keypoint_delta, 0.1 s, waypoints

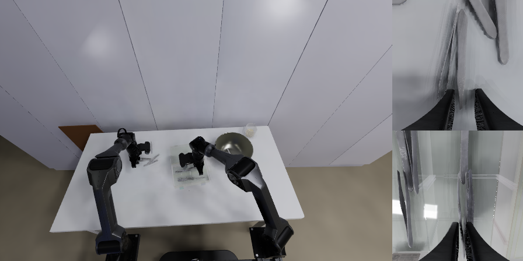R -2 881 446, 0 100 0, -18 0 98, 6. L -356 896 494, -7 100 -3, 19 -2 -98, 18. Camera 913, -1 78 62, 100 1 0

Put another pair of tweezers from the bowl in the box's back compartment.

R502510500499500506501500494 L500510498501500495500500504
